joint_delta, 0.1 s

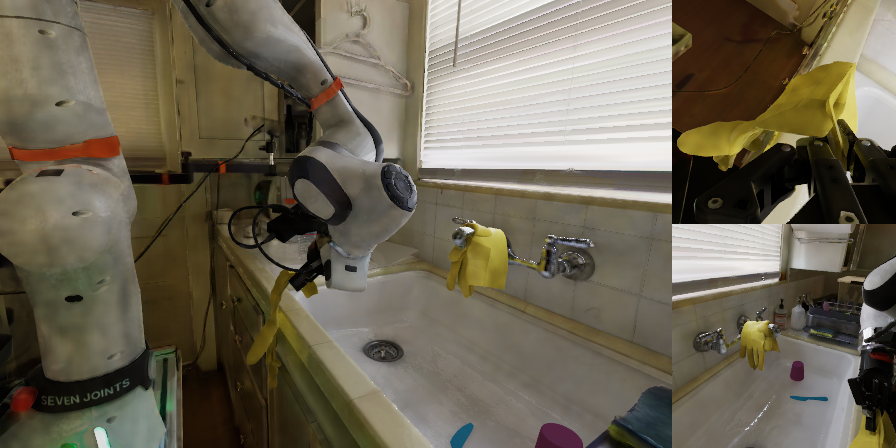R joints 0 -9 -8 -156 53 115 9, 324 131 271, -15 77 -62, 84 43 33, 10. Camera 108 -502 518, 42 89 -19, 91 -42 0

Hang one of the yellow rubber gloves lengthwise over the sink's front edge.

R512595504558570534429490
